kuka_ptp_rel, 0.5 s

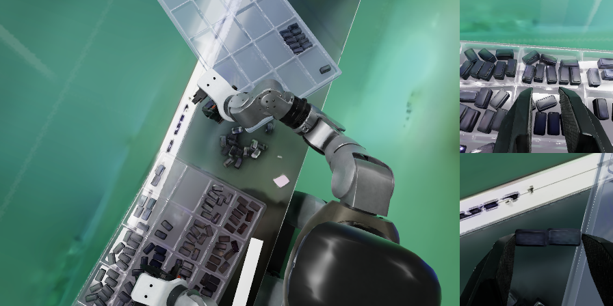R joints -24 -33 -15 -4 78 70 -56, 317 -266 71, 56 -21 -80, -35 -94 0, 53. L joints -10 15 3 -39 -28 70 16, 314 147 94, 84 -5 -54, -5 -100 1, 20. Camera 169 2 881, 8 -20 -98, -93 -36 0

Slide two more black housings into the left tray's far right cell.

R: PTP_REL {A1 -7.17, A2 9.24, A3 8.06, A4 1.36, A5 -0.66, A6 -0.38, A7 -7.79}
R: GRIP(46.5)
L: GRIP(18.5)
